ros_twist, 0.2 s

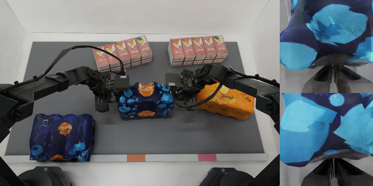R 333 -149 96, 0 41 -91, 100 0 -1, 0. L 321 82 98, -2 -41 -91, -100 2 1, 0. Camera 5 -2 852, 42 -1 -91, 0 -100 1

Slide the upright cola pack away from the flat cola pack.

right_twist: {linear: {x: -0.008, y: -0.029, z: -0.002}, angular: {x: 0.00, y: -0.02, z: 0.06}}
right_gripper: {position: 0.000}
left_twist: {linear: {x: 0.012, y: -0.025, z: 0.002}, angular: {x: 0.00, y: 0.00, z: 0.07}}
left_gripper: {position: 0.000}
